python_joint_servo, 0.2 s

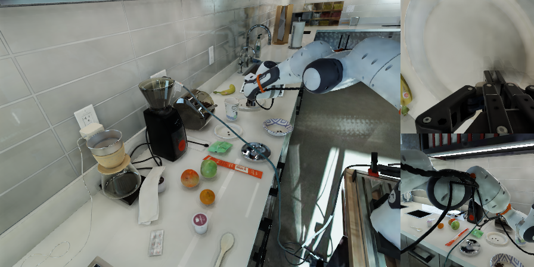R joints -42 71 -4 -58 12 162 -81, 633 -637 23, 39 -38 -84, -37 77 -52, 8. Camera 303 535 593, 43 -72 -54, -88 -47 -7
arm.servo_j([-0.734, 1.240, -0.076, -1.011, 0.202, 2.830, -1.416])
arm.gripper.move(0.008)

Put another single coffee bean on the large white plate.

arm.servo_j([-0.720, 1.233, -0.095, -1.007, 0.201, 2.832, -1.394])
arm.gripper.move(0.000)
